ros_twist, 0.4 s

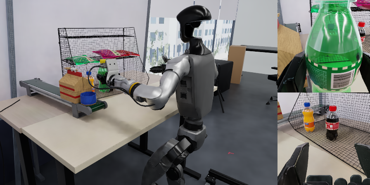R 343 -169 158, 82 57 -8, 57 -82 -2, 60. L 340 232 199, 95 -32 1, -32 -95 1, 58. Camera -401 902 443, 59 -75 -32, -78 -62 1

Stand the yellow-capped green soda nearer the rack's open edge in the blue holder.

right_twist: {linear: {x: 0.000, y: 0.004, z: 0.002}, angular: {x: 0.00, y: 0.00, z: 0.00}}
right_gripper: {position: 0.060}
left_twist: {linear: {x: 0.013, y: 0.132, z: 0.047}, angular: {x: 0.01, y: 0.00, z: 0.52}}
left_gripper: {position: 0.017}
